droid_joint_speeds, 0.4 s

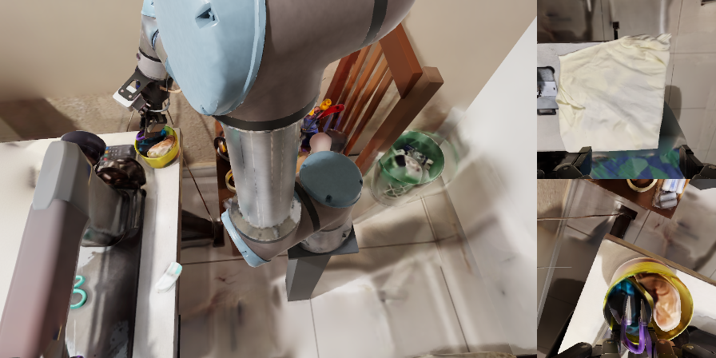R joints 25 -89 132 -133 -65 -88, 390 -534 92, 39 17 -91, -40 91 0, 28. L joints 71 -126 113 -102 -81 -15, 376 337 413, 46 1 -89, 2 100 3, 87. Camera 142 14 765, -4 -49 -87, -99 10 -1

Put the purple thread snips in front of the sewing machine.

[-0.01, -0.14, 0.08, 0.06, 0.00, -0.01, 1.00, 0.00, 0.00, 0.00, 0.00, 0.00, 0.00, 0.01]
